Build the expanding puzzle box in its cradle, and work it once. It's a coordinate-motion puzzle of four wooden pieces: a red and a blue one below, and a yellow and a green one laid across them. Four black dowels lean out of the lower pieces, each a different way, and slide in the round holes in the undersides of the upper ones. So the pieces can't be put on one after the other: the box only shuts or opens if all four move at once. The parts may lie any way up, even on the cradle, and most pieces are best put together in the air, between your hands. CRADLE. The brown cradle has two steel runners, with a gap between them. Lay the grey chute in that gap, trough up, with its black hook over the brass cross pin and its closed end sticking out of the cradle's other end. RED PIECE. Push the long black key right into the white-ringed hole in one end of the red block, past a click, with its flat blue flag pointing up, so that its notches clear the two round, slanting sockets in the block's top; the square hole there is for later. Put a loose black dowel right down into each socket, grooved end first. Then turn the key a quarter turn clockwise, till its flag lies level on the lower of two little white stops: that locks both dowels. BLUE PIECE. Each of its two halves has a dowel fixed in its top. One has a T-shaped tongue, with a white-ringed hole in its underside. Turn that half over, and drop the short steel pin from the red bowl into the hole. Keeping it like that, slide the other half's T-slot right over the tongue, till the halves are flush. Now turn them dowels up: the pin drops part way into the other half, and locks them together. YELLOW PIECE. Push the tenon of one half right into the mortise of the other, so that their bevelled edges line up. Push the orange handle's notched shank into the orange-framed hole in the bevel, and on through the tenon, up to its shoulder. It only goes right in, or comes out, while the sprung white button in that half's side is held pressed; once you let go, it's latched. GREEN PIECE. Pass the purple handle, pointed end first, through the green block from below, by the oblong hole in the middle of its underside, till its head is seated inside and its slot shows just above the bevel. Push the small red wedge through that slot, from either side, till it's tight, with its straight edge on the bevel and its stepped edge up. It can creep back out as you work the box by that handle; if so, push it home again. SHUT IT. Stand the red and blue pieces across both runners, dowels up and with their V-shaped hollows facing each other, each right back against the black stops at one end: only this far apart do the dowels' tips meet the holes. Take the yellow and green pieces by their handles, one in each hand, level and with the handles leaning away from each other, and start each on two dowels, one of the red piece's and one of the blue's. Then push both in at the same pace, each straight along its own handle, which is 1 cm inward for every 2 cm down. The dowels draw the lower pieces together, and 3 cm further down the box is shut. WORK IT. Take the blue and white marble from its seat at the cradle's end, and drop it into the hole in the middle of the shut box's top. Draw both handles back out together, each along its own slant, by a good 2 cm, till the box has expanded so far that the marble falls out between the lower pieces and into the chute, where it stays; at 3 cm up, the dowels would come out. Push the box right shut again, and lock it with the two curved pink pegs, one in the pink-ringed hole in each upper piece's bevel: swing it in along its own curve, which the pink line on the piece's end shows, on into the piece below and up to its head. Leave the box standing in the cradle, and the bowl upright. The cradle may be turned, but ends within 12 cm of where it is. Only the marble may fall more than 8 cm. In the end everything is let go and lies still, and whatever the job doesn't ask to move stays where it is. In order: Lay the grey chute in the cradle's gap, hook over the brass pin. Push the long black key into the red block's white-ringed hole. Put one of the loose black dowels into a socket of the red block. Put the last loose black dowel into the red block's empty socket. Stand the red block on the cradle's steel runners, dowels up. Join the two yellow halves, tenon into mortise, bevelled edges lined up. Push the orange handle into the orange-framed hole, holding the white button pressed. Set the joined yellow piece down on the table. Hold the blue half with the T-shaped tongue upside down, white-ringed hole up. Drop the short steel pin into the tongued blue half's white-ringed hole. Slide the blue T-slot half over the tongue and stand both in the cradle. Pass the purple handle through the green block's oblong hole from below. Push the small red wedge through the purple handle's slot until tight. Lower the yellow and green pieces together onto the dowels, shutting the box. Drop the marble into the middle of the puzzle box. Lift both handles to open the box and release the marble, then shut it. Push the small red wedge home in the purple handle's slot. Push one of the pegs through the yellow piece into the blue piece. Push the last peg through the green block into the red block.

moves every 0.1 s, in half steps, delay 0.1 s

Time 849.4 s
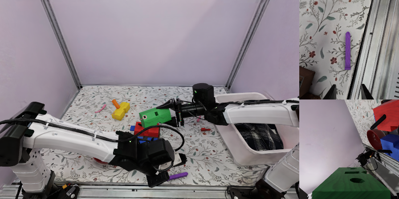C540 R508610354402522503519589459060 L512643306548587512523501403037

L502530499495498503500
L500530500496498505500
L500530500496500505500
L500528500496500505500
